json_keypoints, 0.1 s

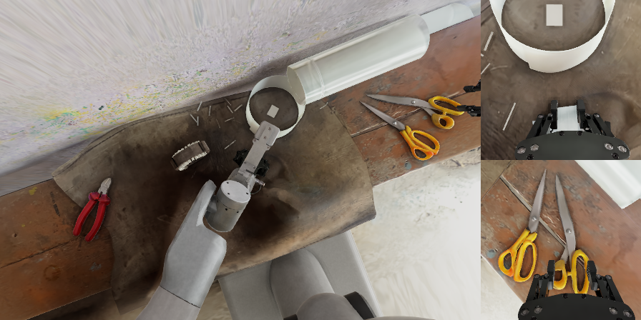R 319 -505 124, 34 38 -86, 75 -67 0, 41. L 369 -5 16, 35 -40 -85, -74 -67 1, 25. Camera 318 56 767, 7 -3 -100, -34 -94 0
{"right": {"points": [278.7, -550.6, 227.8, 296.4, -485.1, 124.2, 341.9, -525.9, 124.2]}, "left": {"points": [327.9, 42.1, 118.1, 352.8, -20.2, 16.2, 386.0, 9.5, 15.8]}}

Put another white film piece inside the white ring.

{"right": {"points": [278.8, -550.4, 227.9, 296.3, -484.9, 124.2, 342.2, -525.9, 124.3]}, "left": {"points": [345.8, 26.3, 143.4, 372.5, -37.1, 42.7, 404.7, -8.2, 42.3]}}
